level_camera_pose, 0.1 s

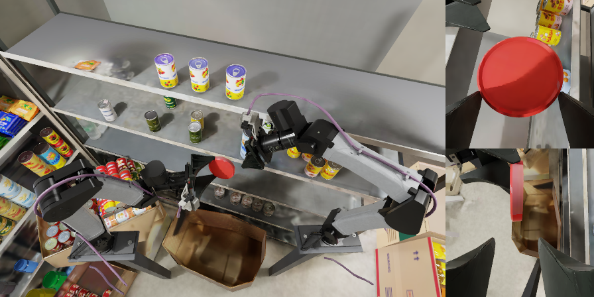R 76 634 380, -78 61 13, 31 21 93, 48. L -33 708 386, 99 -2 12, 5 96 -26, 86. Camera 1199, 0 83 55, 100 0 0
R519659345422561513531521593048 L492677346599498512505596474086

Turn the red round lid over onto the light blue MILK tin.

R515662345422561512531522592048 L492676346599497512506597475080
